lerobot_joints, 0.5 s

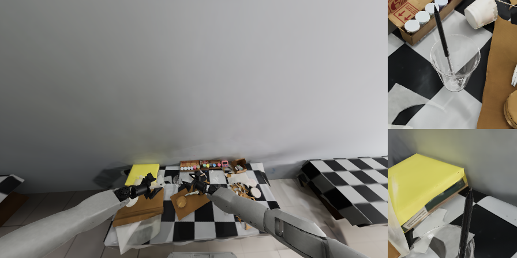R joints -29 -23 77 64 -59 23 15, 547 109 154, 53 84 -13, 79 -54 -30, 84. L joints 18 72 -63 -99 50 -3 13, 474 299 229, 54 -61 -58, -75 -66 -1, 79. Torso joints -378. Base. Camera 156 60 973, 77 0 -64, 0 -100 0
{"right_j1.pos": -29.1, "right_j2.pos": -22.9, "right_j3.pos": 76.9, "right_j4.pos": 64.0, "right_j5.pos": -58.9, "right_j6.pos": 22.6, "right_j7.pos": 15.4, "right_grip.pos": 93, "left_j1.pos": 17.8, "left_j2.pos": 71.8, "left_j3.pos": -62.7, "left_j4.pos": -98.8, "left_j5.pos": 50.0, "left_j6.pos": -3.1, "left_j7.pos": 12.8, "left_grip.pos": 88, "t1.pos": -377.8, "forward.pos": 0.0, "left.pos": 0.0, "turn_left.pos": 0.0}

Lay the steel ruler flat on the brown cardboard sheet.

{"right_j1.pos": -26.7, "right_j2.pos": -31.7, "right_j3.pos": 74.1, "right_j4.pos": 79.2, "right_j5.pos": -62.4, "right_j6.pos": 2.6, "right_j7.pos": 1.3, "right_grip.pos": 94, "left_j1.pos": 17.8, "left_j2.pos": 71.8, "left_j3.pos": -62.7, "left_j4.pos": -98.8, "left_j5.pos": 50.0, "left_j6.pos": -3.1, "left_j7.pos": 12.8, "left_grip.pos": 89, "t1.pos": -377.8, "forward.pos": 0.0, "left.pos": 0.0, "turn_left.pos": 0.0}
